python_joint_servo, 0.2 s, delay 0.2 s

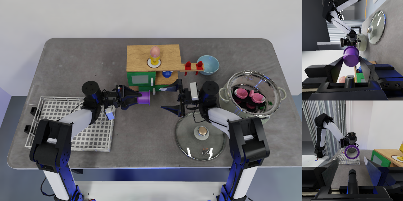R joints 13 113 61 58 -79 4, 379 -47 195, -1 100 0, 100 1 0, 76. L joints -12 110 59 54 78 91, 378 50 199, 1 -100 0, 1 0 -100, 50. Camera -4 8 915, 46 -1 -89, 0 -100 1
right.servo_j([0.224, 1.966, 1.065, 1.014, -1.371, 0.064])
right.gripper.move(0.076)
left.servo_j([-0.212, 1.925, 1.024, 0.934, 1.355, 1.587])
left.gripper.move(0.050)

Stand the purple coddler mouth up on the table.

right.servo_j([0.224, 1.960, 1.065, 1.003, -1.371, 0.061])
right.gripper.move(0.077)
left.servo_j([-0.212, 1.927, 1.016, 0.944, 1.343, 1.583])
left.gripper.move(0.006)
